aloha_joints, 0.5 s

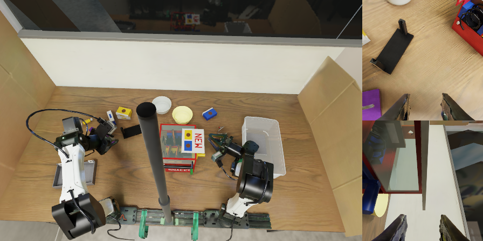R joints -16 96 23 73 -76 -90, 328 -176 179, 51 86 -1, 1 0 100, 31. L joints 24 70 64 -61 40 57, 282 261 217, 52 -46 -72, -64 -77 3, 29. Camera -112 -36 1008, 54 0 -84, 3 -100 2
[0.420, 1.230, 1.112, -1.061, 0.703, 0.987, 0.32, -0.281, 1.672, 0.409, 1.273, -1.328, -1.574, 0.33]

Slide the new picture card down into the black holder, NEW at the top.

[0.420, 1.230, 1.112, -1.061, 0.703, 0.987, 0.32, -0.280, 1.664, 0.409, 1.266, -1.341, -1.590, 0.33]
